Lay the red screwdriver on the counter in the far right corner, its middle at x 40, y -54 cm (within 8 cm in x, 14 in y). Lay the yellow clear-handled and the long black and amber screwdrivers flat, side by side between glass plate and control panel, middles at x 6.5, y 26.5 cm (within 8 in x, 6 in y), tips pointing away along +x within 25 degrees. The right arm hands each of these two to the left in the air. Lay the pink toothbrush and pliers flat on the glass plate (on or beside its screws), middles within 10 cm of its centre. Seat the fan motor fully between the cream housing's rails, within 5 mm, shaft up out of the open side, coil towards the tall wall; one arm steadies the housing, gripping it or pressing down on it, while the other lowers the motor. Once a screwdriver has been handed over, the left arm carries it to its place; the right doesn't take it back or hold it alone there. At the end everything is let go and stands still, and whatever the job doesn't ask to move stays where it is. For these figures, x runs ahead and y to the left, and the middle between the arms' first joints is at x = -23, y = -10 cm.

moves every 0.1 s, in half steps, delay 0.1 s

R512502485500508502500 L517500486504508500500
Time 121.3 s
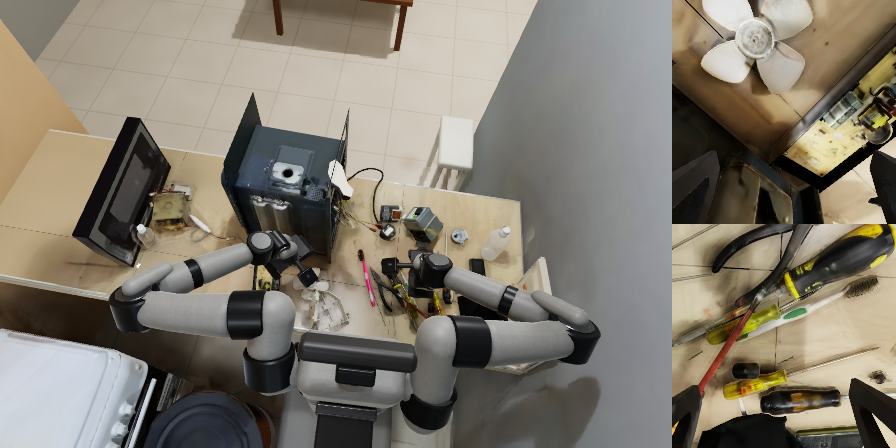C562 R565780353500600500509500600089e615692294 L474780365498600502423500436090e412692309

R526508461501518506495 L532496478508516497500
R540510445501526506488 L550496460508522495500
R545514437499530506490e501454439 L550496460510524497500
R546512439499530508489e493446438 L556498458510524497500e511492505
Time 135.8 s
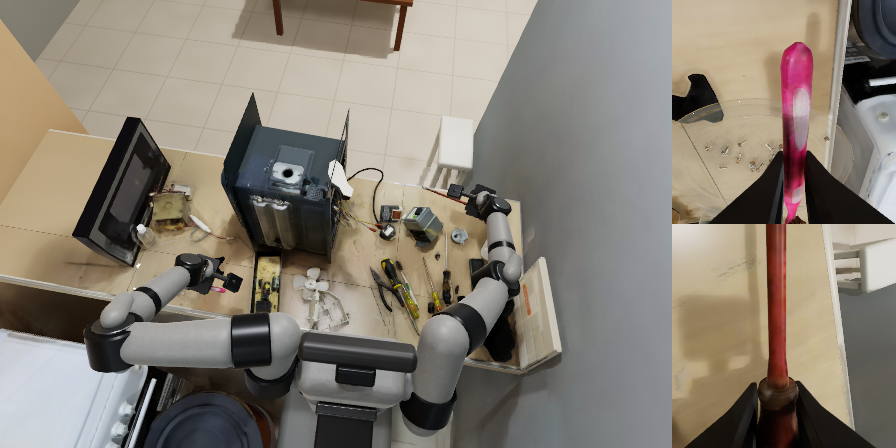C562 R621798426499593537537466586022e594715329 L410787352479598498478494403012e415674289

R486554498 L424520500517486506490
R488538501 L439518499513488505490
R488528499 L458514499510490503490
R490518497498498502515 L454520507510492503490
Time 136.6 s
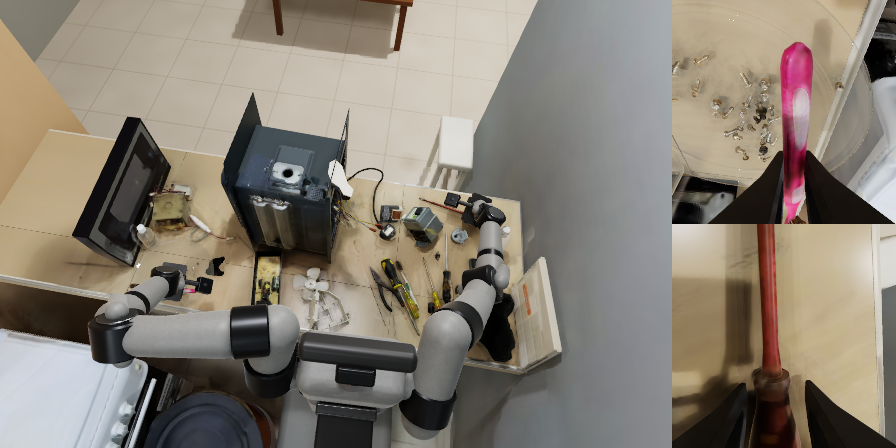C562 R621807425500593537537466587034e591723330 L387795353473596508493507400012e414678294

R492504501 L496538523491504495490
R494504501 L505534513491504495490
R496504500 L505528508494504497490
R498504500 L505522510496504496490
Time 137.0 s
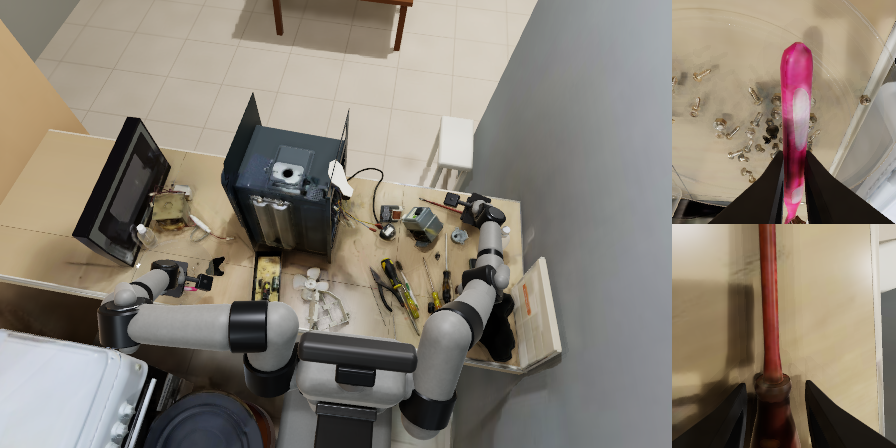C562 R621807425499593537537466587035e591723330 L386801355475597504492502400012e413682300

R496504500 L507520509
R496504498 L505516510498502496490
R496502500 L507514509
L505510510
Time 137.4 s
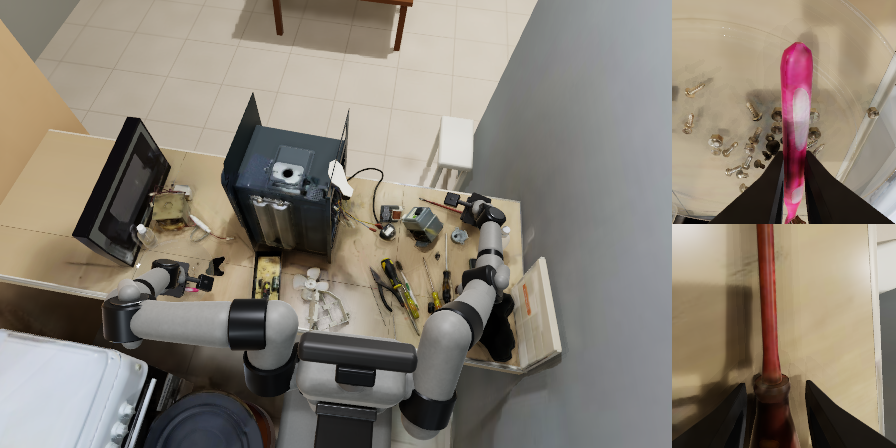C562 R621807425499593537537466586035e591723330 L386803356476597502492500400012e413684302

L507512507
L507514507
L507514507
L507508507500502498519
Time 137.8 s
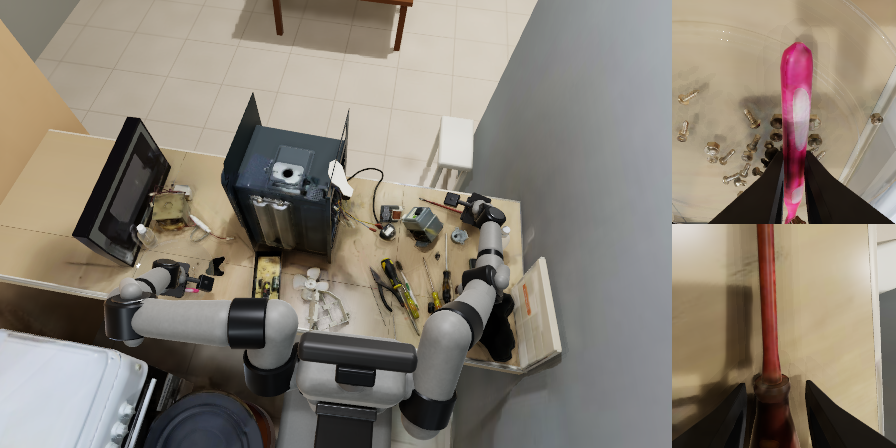C562 R621807425499593537537466586035e591723330 L386805355476597501492499400012e413685303

L505504510500502500519
L503502510500502500516
L505502510
L503502510
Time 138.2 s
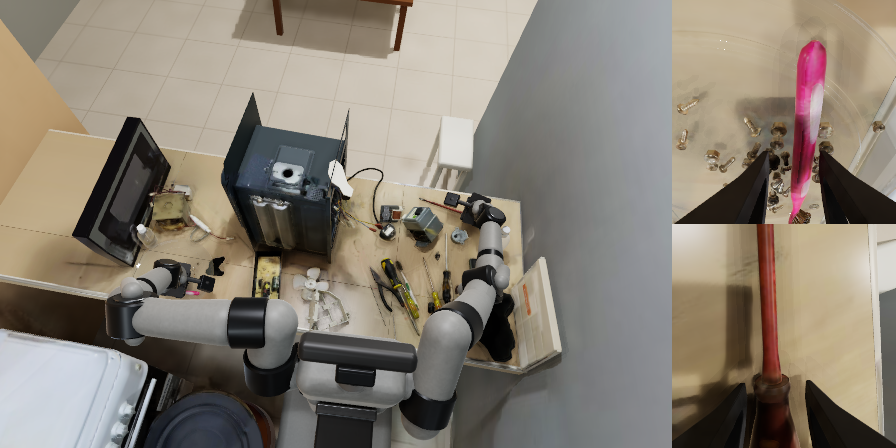C562 R621807425499593537537466586035e591723330 L386806356476597501491499400030e413686304

L503502506
L504502502
hold
hold
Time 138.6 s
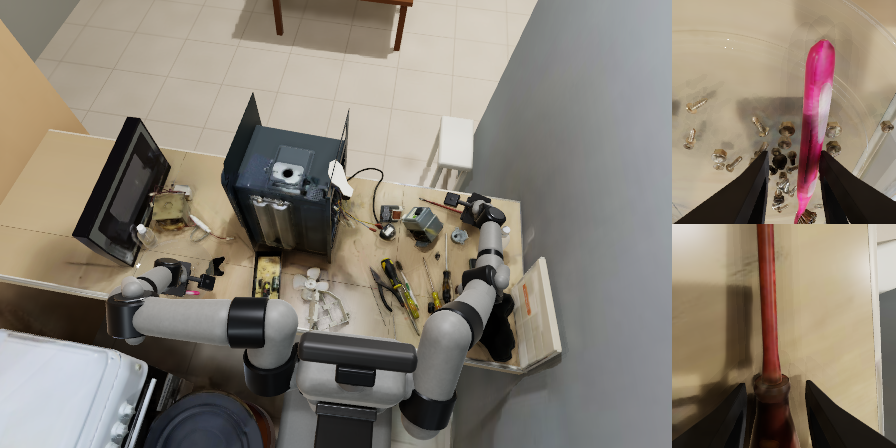C562 R621807425499593537537466586035e591721330 L386806357476597501491499400030e414685303

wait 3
R499482492 L500480500
R498462486 L500458500
R507432489 L500434500
R524412495502506496500 L498424496
R523398504506504495500 L515432492500504500500
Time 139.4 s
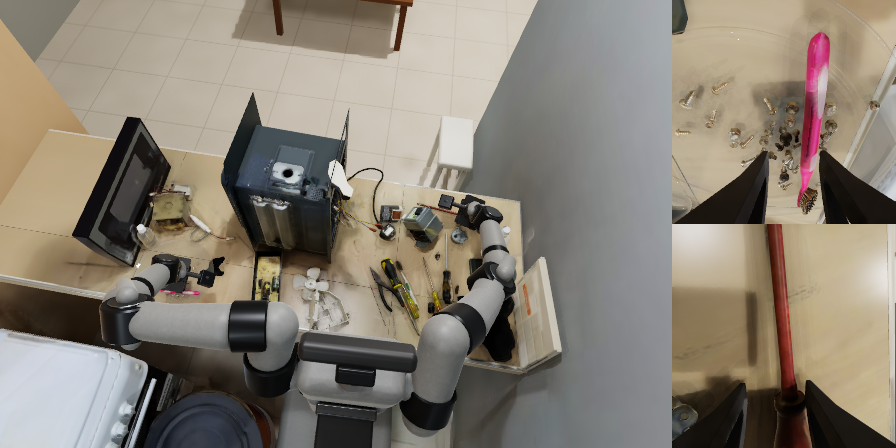C562 R615802422496594535536469588035e594713328 L388796357477597501490499400030e414681299

R508402503506502495500 L533440492502508500500
R495420487502496496500 L551460488500510498500
R485430477499490494500 L557472488500510500500
R480440468499486494500 L559482488500510500500
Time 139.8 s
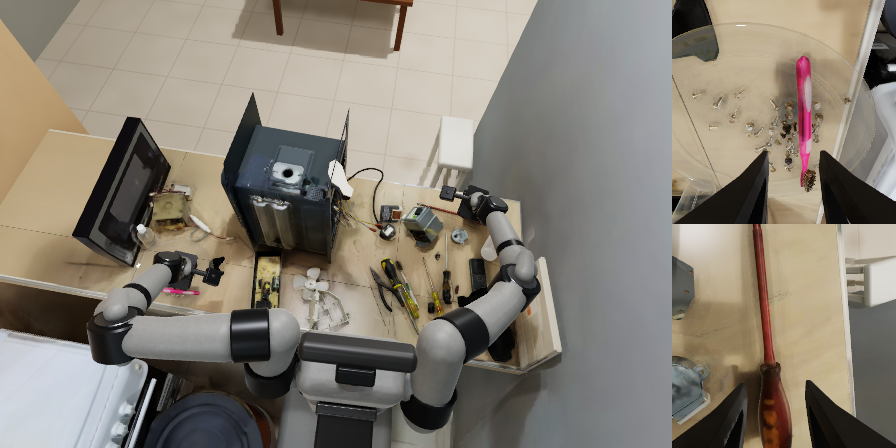C562 R610788420495594535530468590035e601703321 L399788356479598503482499402030e414675291

R476448464501484494500 L561484487500510500500
R475458456501480492500 L557484488500510500500
R477462454499476492500 L559486488500510500500
R483468456499470492500 L559486488500510500500
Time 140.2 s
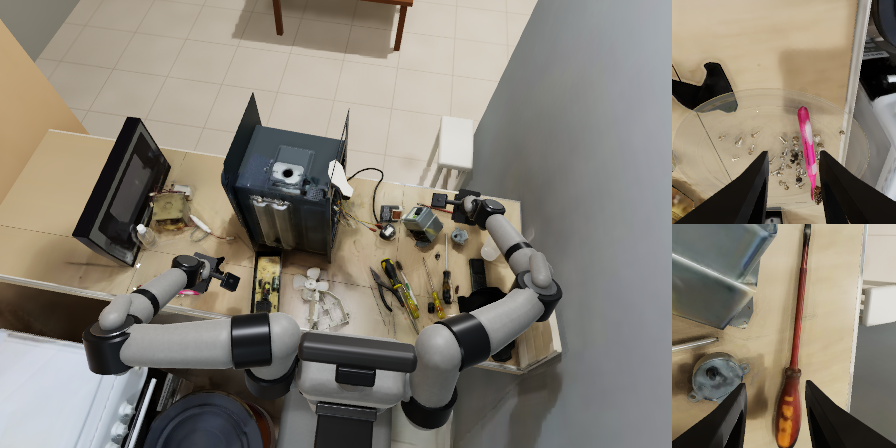C562 R601783410493594532514469594035e605695315 L413786354480598504473499404030e415674288

R489472457497464490500 L563486487500510500500
R497482456497464488500 L561486489500510500500
R499486456497464490500 L561488491500510500500
R505490457495464490500 L561490491500510500500
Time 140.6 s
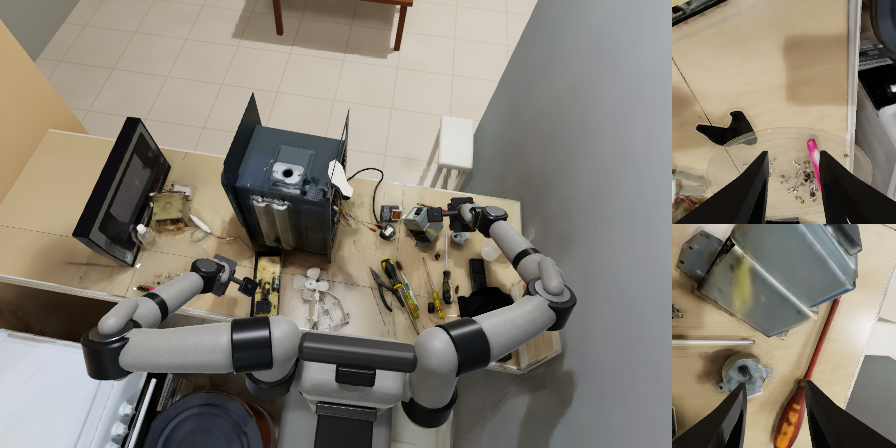C562 R596781402489595529487470595035e607690309 L427783351482598505465498406030e415673286

R510492459495464489500 L566490493500512500500
R510494461497464488500 L570492494500514500500
R508496461495462489500 L570492496500512500500
R510498463495462489500 L570494496500512498500
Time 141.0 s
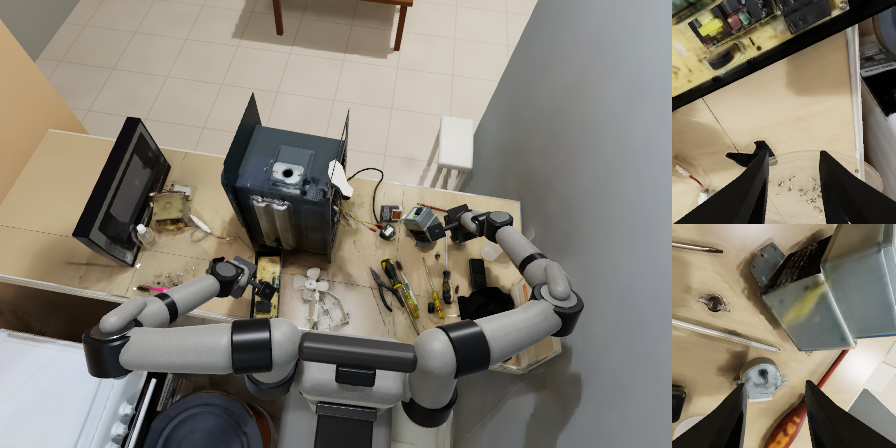C562 R594782393488597522460475588035e608688307 L441782350483598506457498410030e415674288

R512496462497464490500 L570494496500514498500
R516498462497466490500 L568496497500512500500
R516498464497466488500 L570496498498512500500
R510496467497464488500 L572496498498514498500
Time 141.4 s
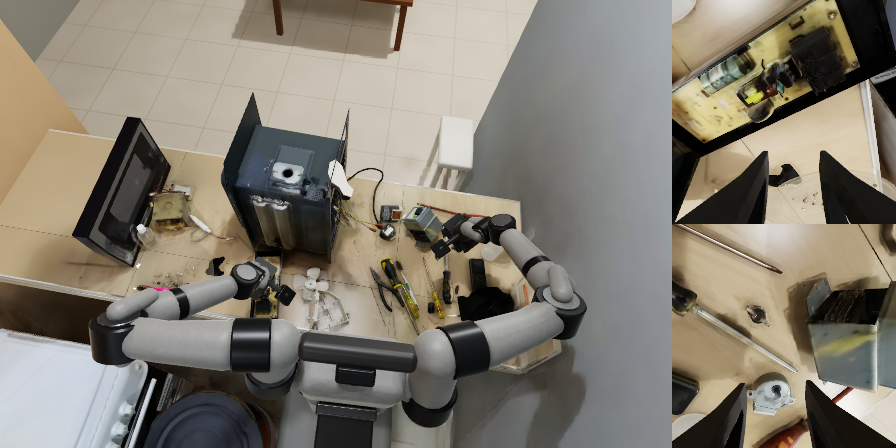C562 R594784386488598515439481577035e609687305 L453781349484598507450498414030e416675293

R510494467499462490500 L572496498500514498500
R512496464499464490500 L572496498500512500500
R512498462497464490500 L572498498500512500500
R506498465497462490500 L574498496498514498500
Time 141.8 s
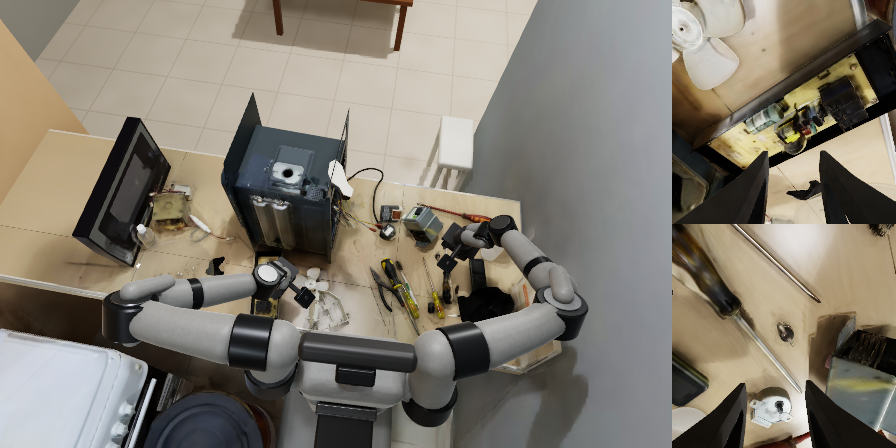C562 R594785377491599509417488555035e609686305 L469781349486599508441498419030e418677304

R506496467497464490500 L572496498500514498500e529502561
R506498465497464490505 L574496500500512498500e535500565
R506500465497462490505e507498487 L573494502500512498500
R508506465497464490500e507504489 L569494507502512500500
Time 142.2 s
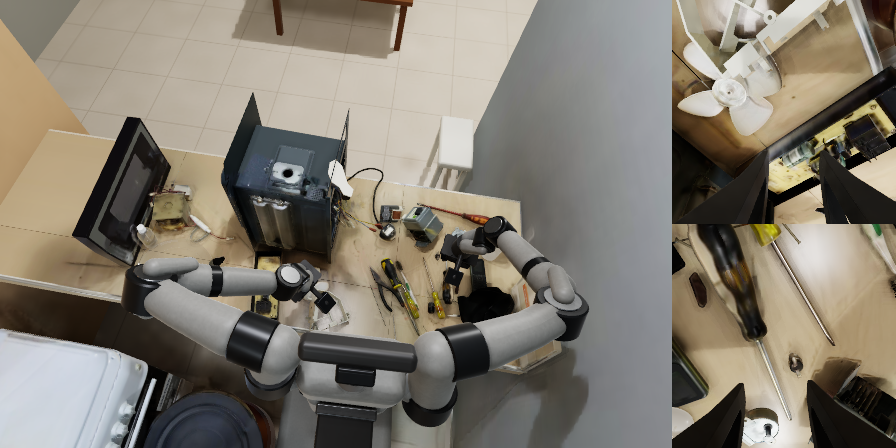C562 R593787369496600503405495530039e609686304 L484780349489599509433499426030e423680316

R508514465497466492500 L568498501500512500500
R509536469497470494500 L572500496498514498500
R507552473497476494500 L570498500498512498500
R506544481498488496500 L568502501498510500500e554510554
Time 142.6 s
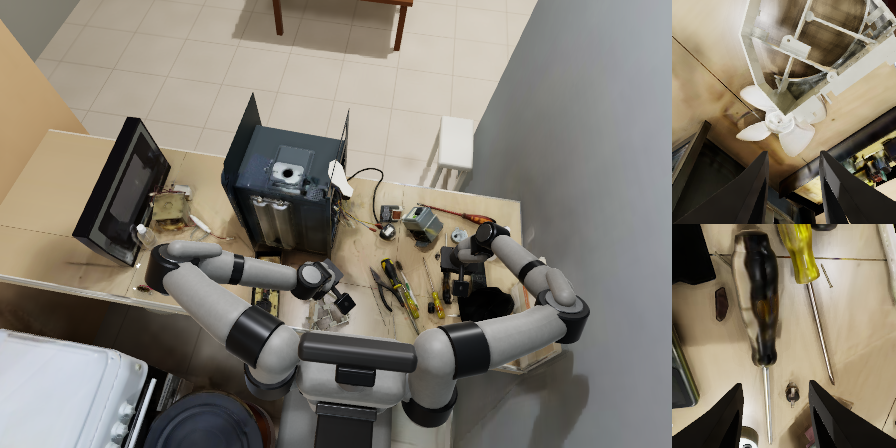C562 R594793364500600501400500509039e610688304 L499779349491599510426499432030e431683328

R501524494 L571504502498510500500e558510554
R507504507 L572502510502512498500
R509496509 L572502516502512498500
R511492509 L566512515498510500500
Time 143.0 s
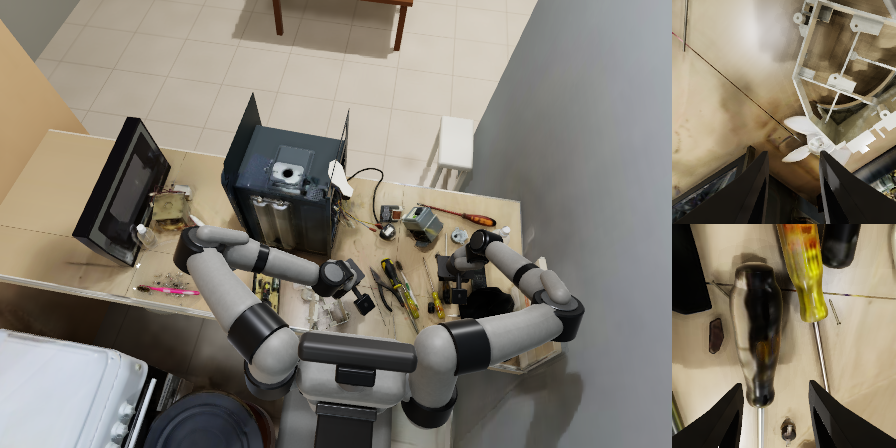C562 R592797361498600499400499506039e610691305 L513780351492599510421500439030e441687337

R511492509 L566514515498508500500
R511496507 L566514517498508498500
R506498503 L566516517498508498500
R504498502 L565516521498508500500
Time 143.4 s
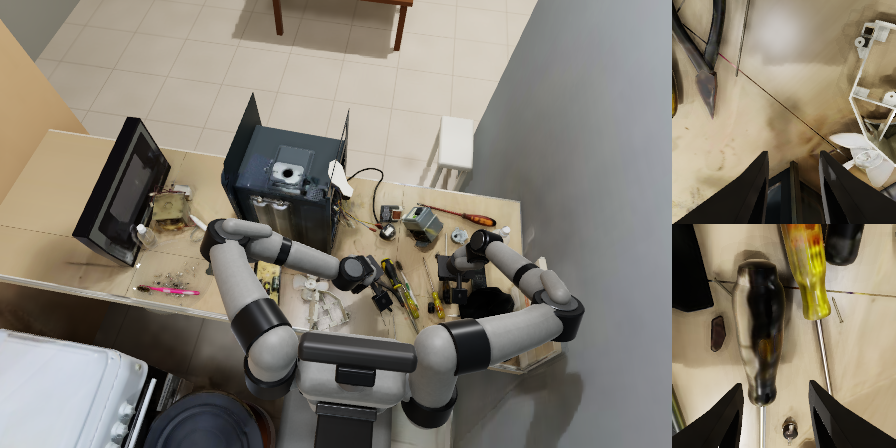C562 R593797362499600500400499506039e610691305 L526783355494599510418501443030e452693344

L565518521498510500500
L561522522498510498500
L548526517498508498500
L534522512
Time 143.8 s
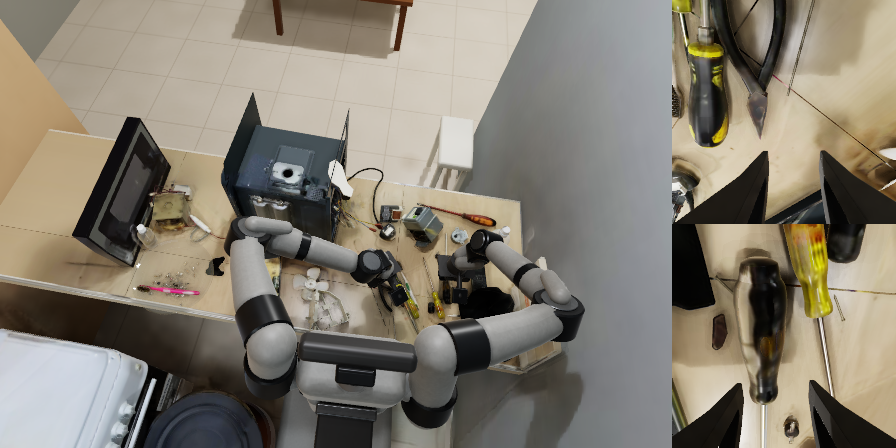C562 R593797362499600500400499506039e610691305 L538787360495599509414500448030e460698348

L521524508
L513526507
L507526505
L507520505500502500500
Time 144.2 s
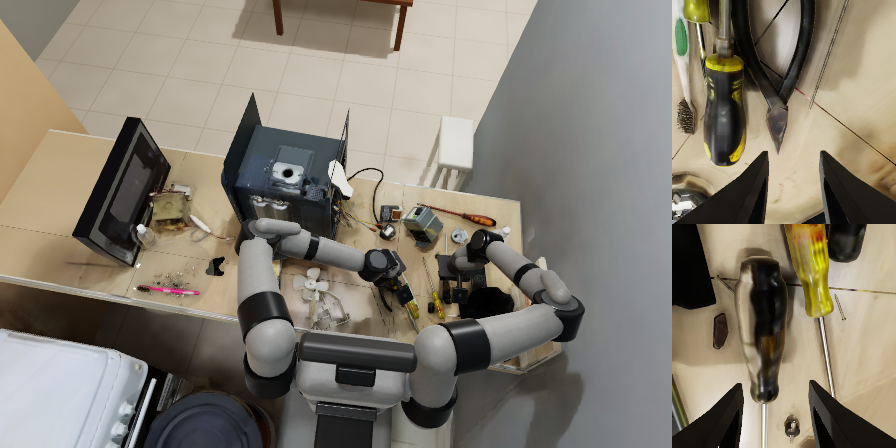C562 R593797362499600500400499506039e610690305 L541792361494599509414500448030e464702349

L504518504
L502516502
L500514500
L500512500
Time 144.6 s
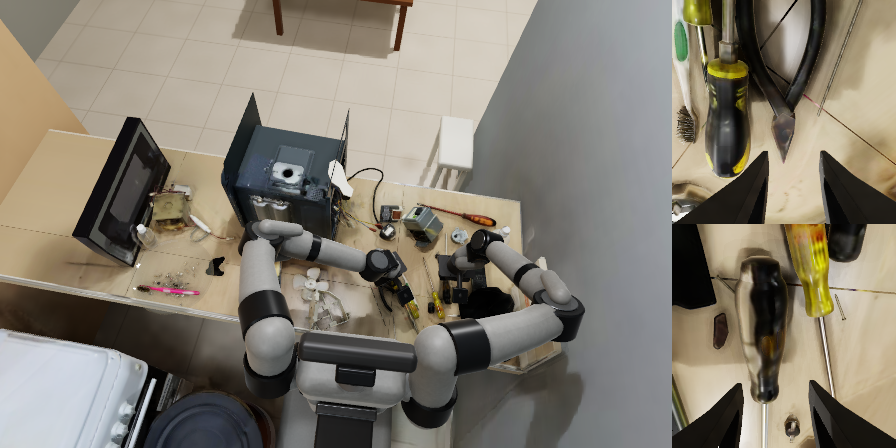C562 R593797362499600500400499506039e610690305 L542794362495599509414500449030e465705349

L498512502
L498514500
L498512500
L498508500
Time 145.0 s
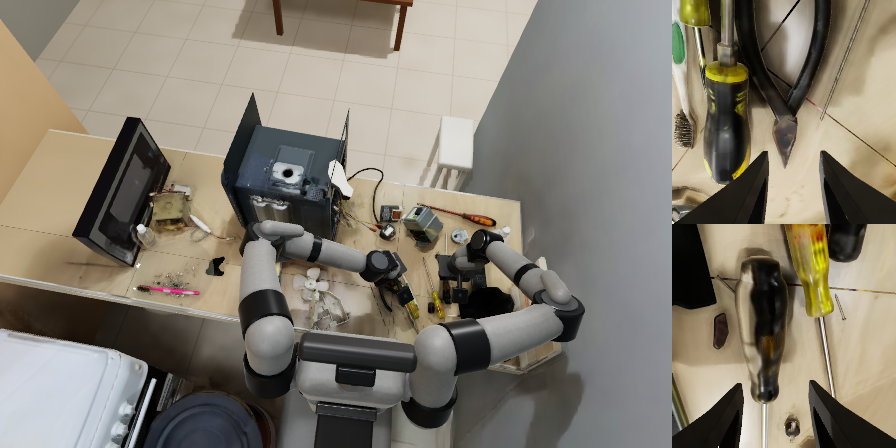C562 R593797362499600500400499506039e610690305 L542796362495600508414500449030e466706349

L498504502
hold
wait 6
R509518505500504498500 L501516506502500502500
R517536510500508498500 L503532512
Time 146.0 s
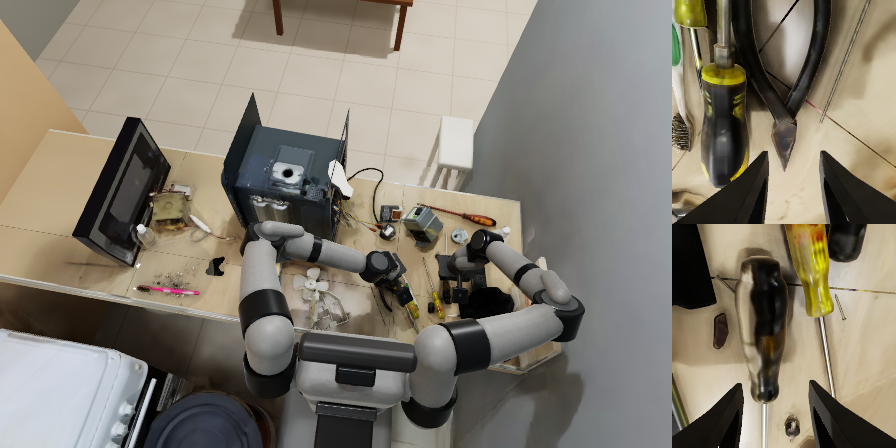C562 R594797363500600501400500507039e610692305 L542798363494599510414500449030e466707349

R513552507 L503546510
R498558500 L503550508500500500500
R492544499 L500544504
R492526501 L500534498
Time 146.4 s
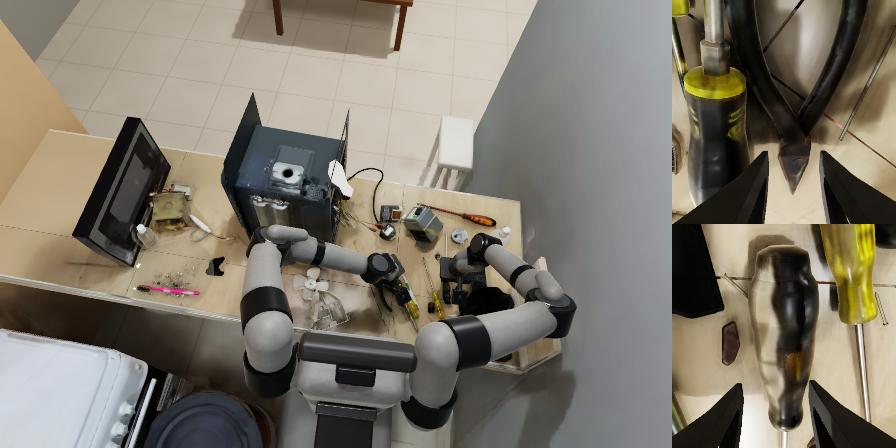C562 R597807363501600500401501510039e609696308 L542807365493599510414500449030e469712349

R496512502500500502492 L502514498500500500496
R496506502500498502492
R496504502500498502495
R496502500
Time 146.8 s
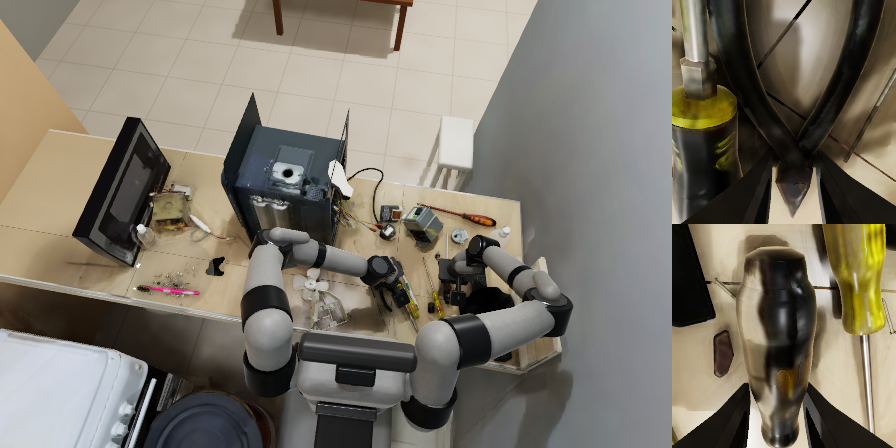C562 R597808364501600501401501510031e609697308 L542809365494599510414500449026e469714348

R496502500
R496502500
R496502500498500500469 L500500502500500500475
R498502498498500500470 L500500502500500500475
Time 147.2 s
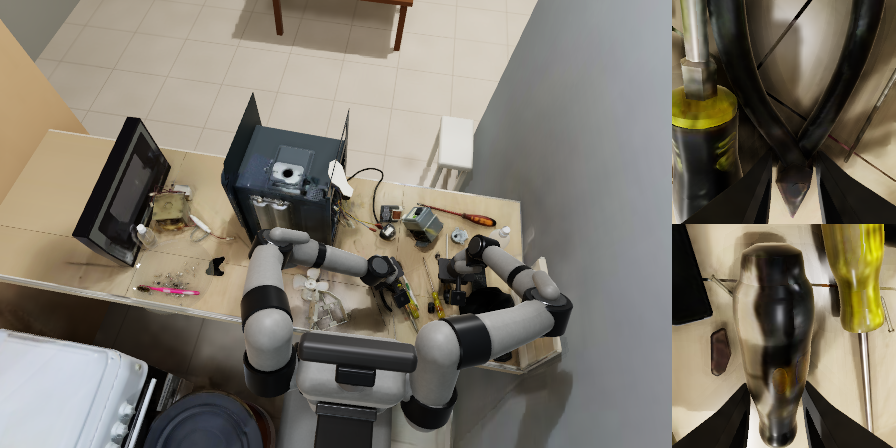C562 R596808364500600501400500510026e609698309 L542809365494599510414500449020e469714348

R500502500500500500475 L500500502500498500481
R500502498500500500475 L500500502500498500481
R500502498500500500475 L500500500500500500481
R500486496 L494486497
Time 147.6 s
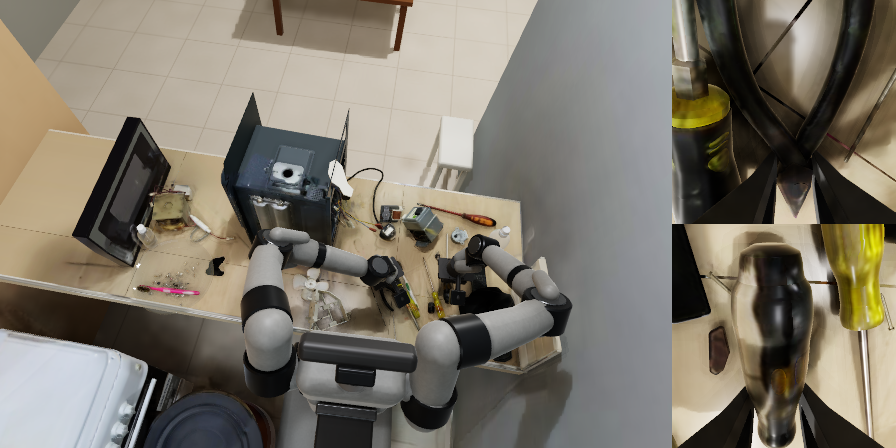C562 R596808364500600501401500510026e609697308 L542809365494599510414500449020e469713348

R500472496 L489470495
R502454500 L483454494
R506440503 L475446497
R506442501 L475446497
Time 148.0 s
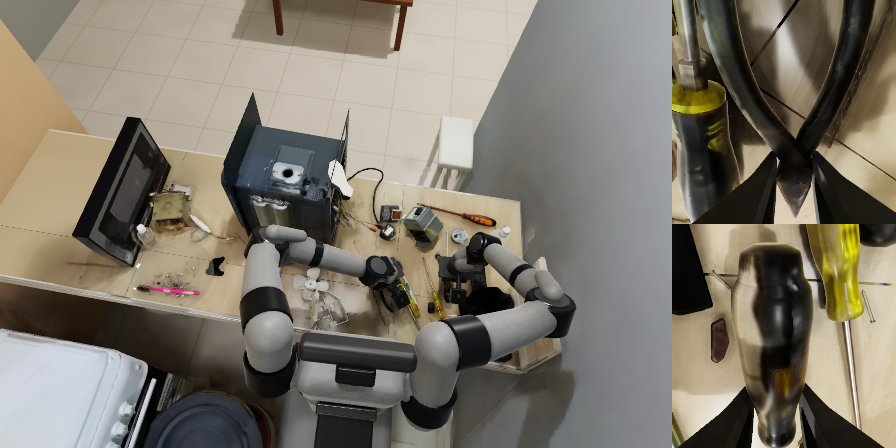C562 R595803364500600501400499509026e609695307 L541804362494599510413500451020e467710349

R504448500 L482450498
R502470498 L488470503
R502486498 L492486505
R502496496 L494496505
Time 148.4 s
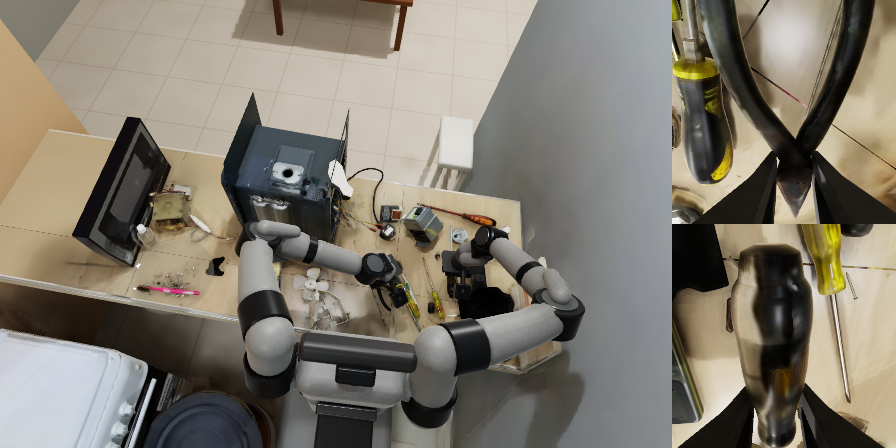C562 R596795365500600501400500510026e610690305 L538797362494599510413500450020e464704348

R502496496 L496496502
R502496498 L496496502
R502496498 L496496504
R500496498 L498496504
hold
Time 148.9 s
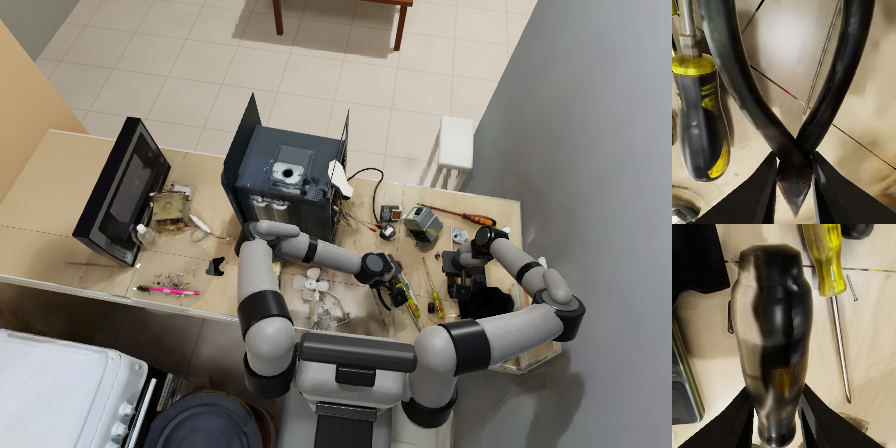C562 R596795364500600501400500510026e610690305 L538796362494599510414500450020e463704348

hold
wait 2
R495490487499504506490 L487488487500494500490
R487480475497508512490 L473478475500488500490
R484474467498510514490 L460470464500486500490
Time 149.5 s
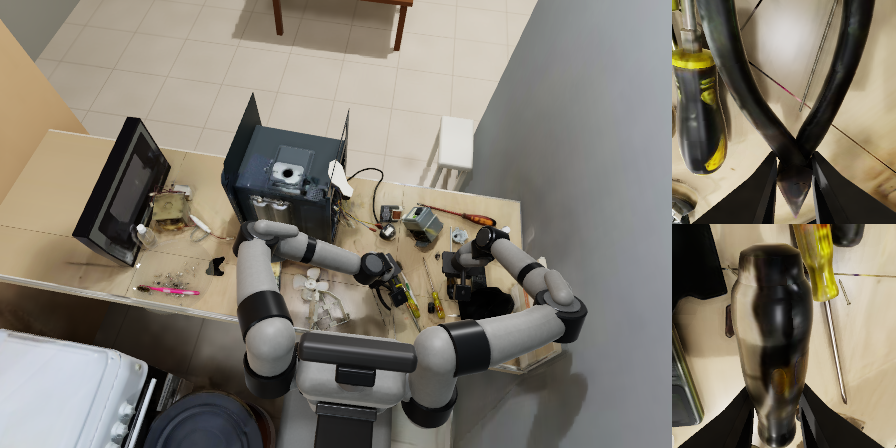C562 R595793362497600500401497512026e610688302 L536793360494599510416501446020e461702348

R482470466500510516490 L453470461500482502490
R478470466500510518490 L447470457500482502490
R483470470500510516490 L450470461500482500490
R483470470500510516490 L442474466500482500490
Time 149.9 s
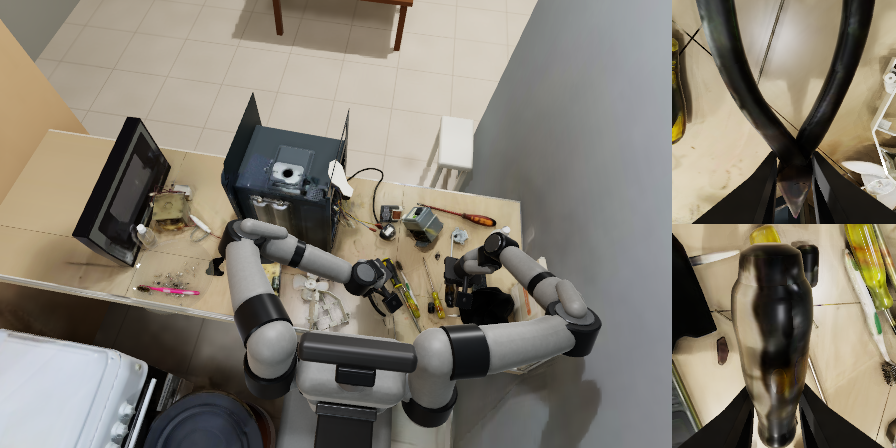C562 R591788354486599498403487519026e612684295 L527786351492599509424500435020e454698345

R480470468500510518490 L439476472500482500490
R480472466500510518490 L433482477500482502490
R480470466500510516490 L432484481502484502490
R478470468498510516490 L428492488500484500490
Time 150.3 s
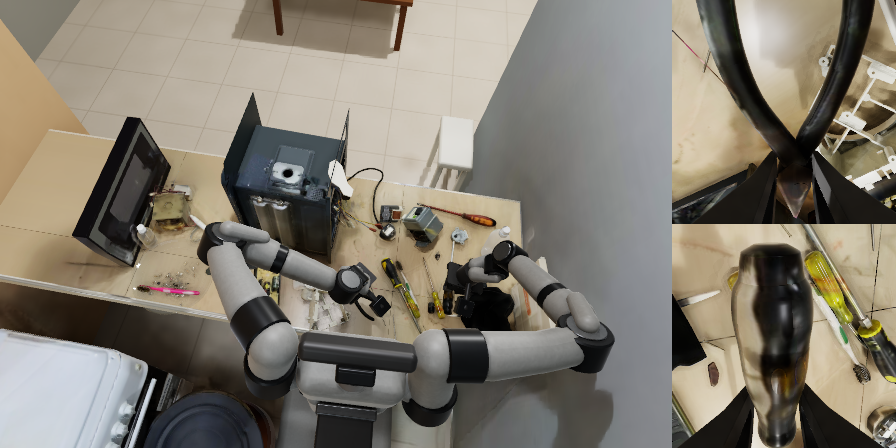C562 R587782347476597499406477525026e613680288 L514781346491599508432500426020e444693340

R478470468498510518490 L427494492500484500490
R474472469500510518490 L424500502500486500490
R472472469500510518490 L426504500500488500490
R467474475498508520490 L426504506500488500490
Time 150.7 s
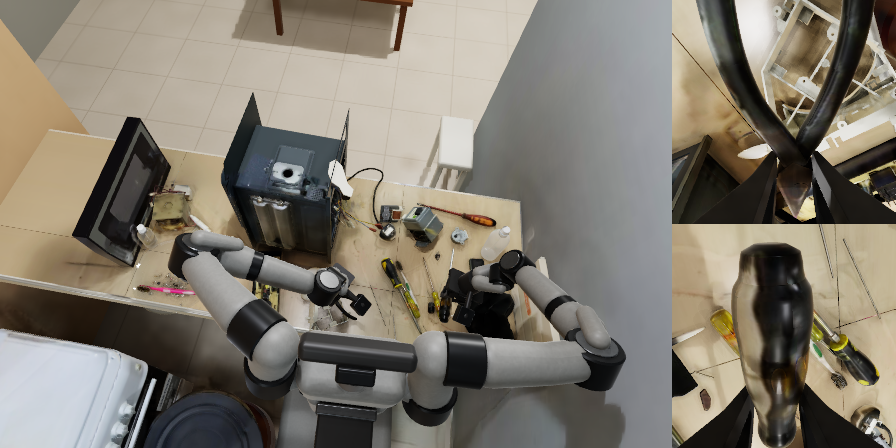C562 R582777340464593499411467532026e613677281 L500780346490599507441500419020e433688331

R465476476498506520490 L428504502500490500490e462460444
R455480477498502520490 L428504506502490500490e467458441
R449482477498502522490 L426502506500488502490
R444484486498500522490 L423504510502488502490
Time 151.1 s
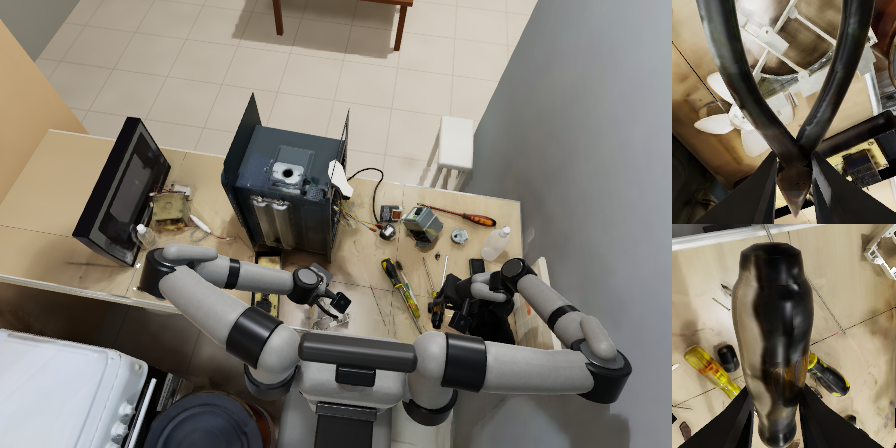C562 R576773335454589498416457534026e612676278 L488781345490599505446499416020e426682321

R440490488498498522490 L424504508502488500490
R437496495498496522490 L424506506500488500490
R435502497498494520490 L424504508500488500490
R434504501498492520490 L424504506502490500490e490474443
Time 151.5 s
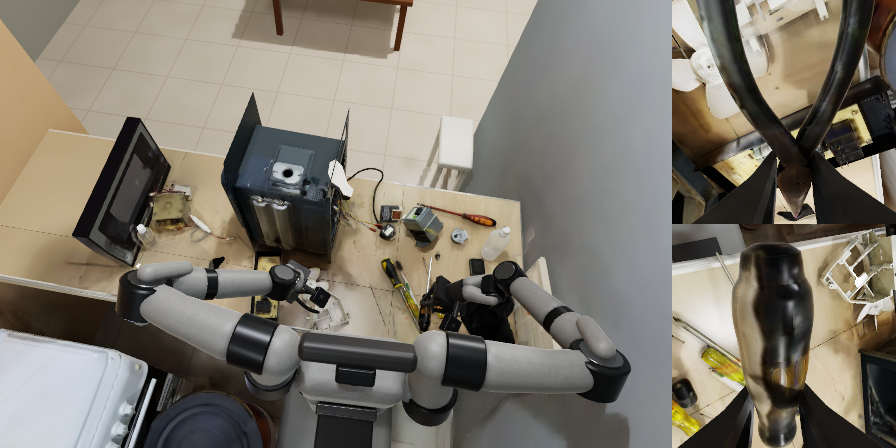C562 R563771333441581495423446532026e613677279 L471781347489599504455499411020e420677307

R432504505498492520490 L424504504502488500490e492476447
R432504505500494518490 L426502508502488500490
R432502507500494518490 L429500510502490500490
R434502507500492520490 L426504506500488500490
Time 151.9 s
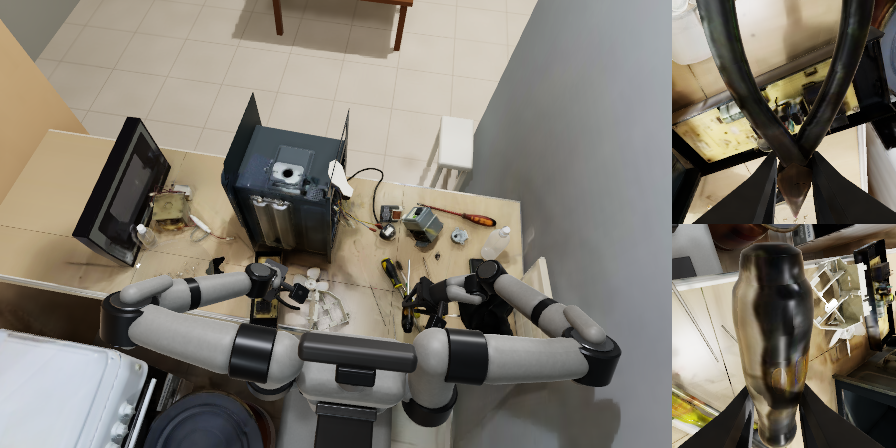C562 R551772332433574491427438529026e613681286 L457782348489599504462500408020e418673297

R435504509500492520490 L424506504500488502490
R437504511500492518490 L424508504500490500490
R437504509500492518490 L428506506500492500490
R437504509500494518490 L426508508500490500490
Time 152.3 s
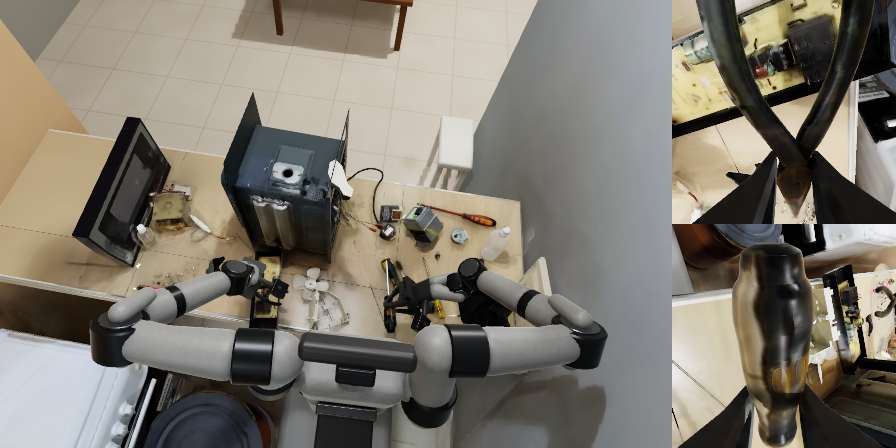C562 R538772332425564485434429525026e613687294 L442783349488599503469499405020e417672290

R439506509500494518490 L429508512500492500490
R439506511500494518490 L429508516500492500490
R437504511500494518490 L431512512498492498490
R437504509502494518490 L433512513500494498490
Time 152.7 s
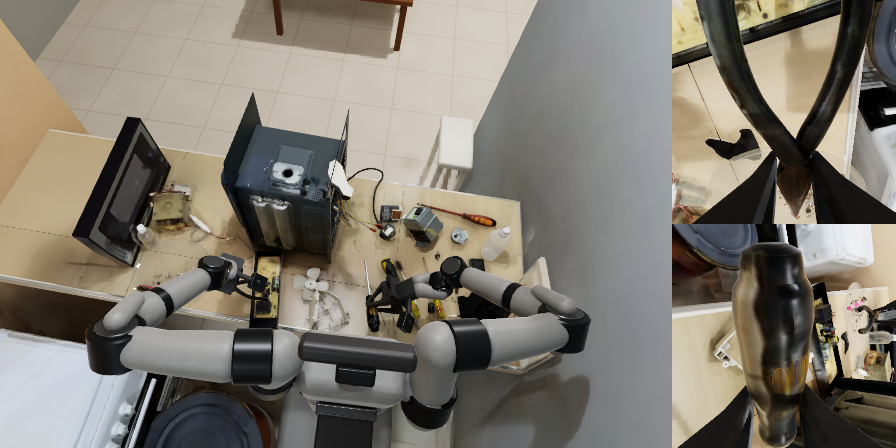C562 R526773333419555480441422524026e612695301 L428783353488599502475499403020e417672288

R437504509502492520490e492558533 L431512516500494500490
R437504509500492520490e490564533 L433514513
R438508505498492518490 L433514517500496500490
R437508497498490518490 L438514519500496498490
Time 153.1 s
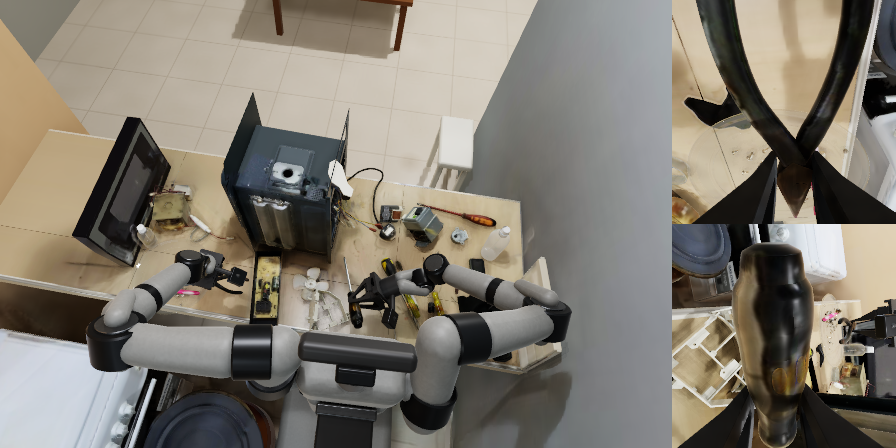C562 R514774334414545476450416521026e609704308 L412785356487599502479500402020e416673291

R436502505500492518490 L442516518498496498490
R436500505500492518490 L440516519498496498490
R436502505498492520490e474570523 L442516518500496498490
R436502503498492520490e470576519 L440516519
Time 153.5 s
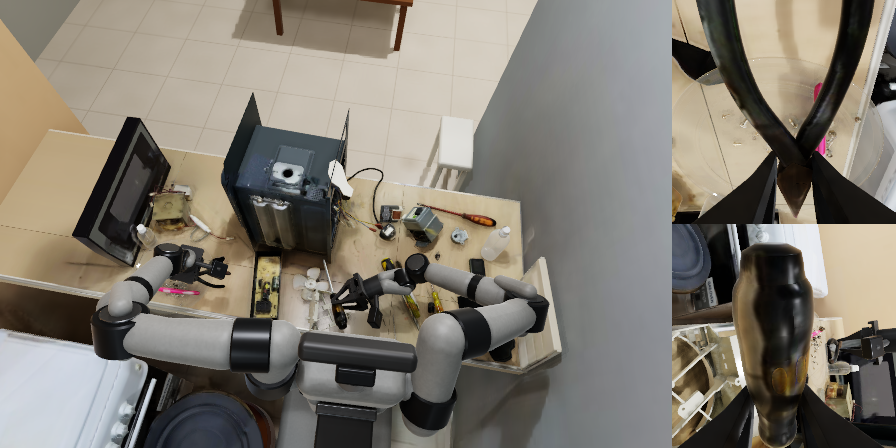C562 R502774335411534470460411519026e604715314 L399786361487599502484500401020e416675296

R436506499498492518490 L440516519498498498490
R453506497499492512490 L440516519498496498490
R468500503501496510490 L442518520500496498490
R484498504501500506490e494528497 L442520518500496498490
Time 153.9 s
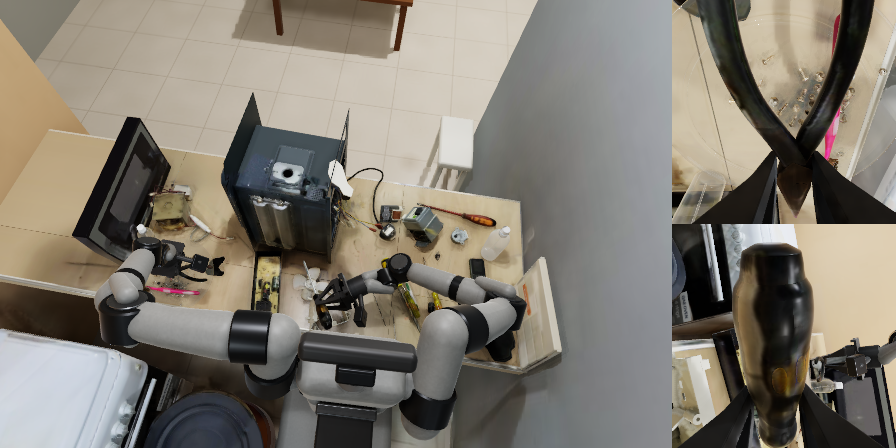C562 R493775334410527465466408518026e600725317 L385788365487599502487500401020e416679302

R492498505e499524492 L441520516498496498490
L447528516
L453538515498498498490
L479536506e496536523
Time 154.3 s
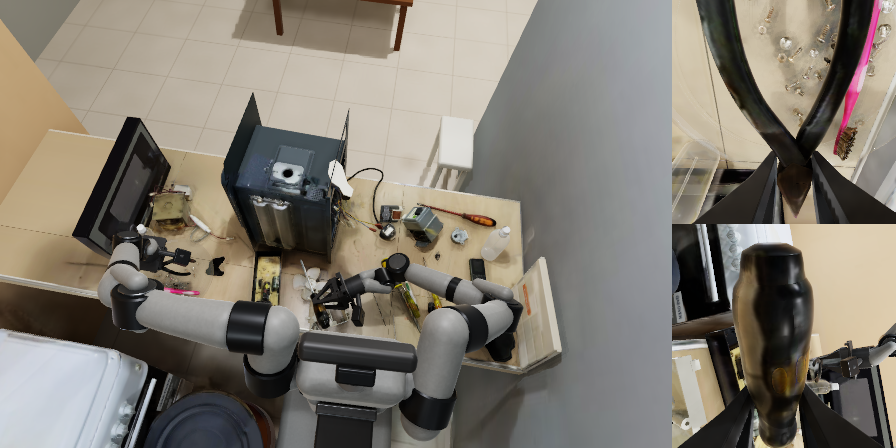C562 R492775335409525466467407519026e599727316 L372791369487599501492500400020e416686309

L500542498e495532513
L505550489
L493546487
Re501514494 L495538492
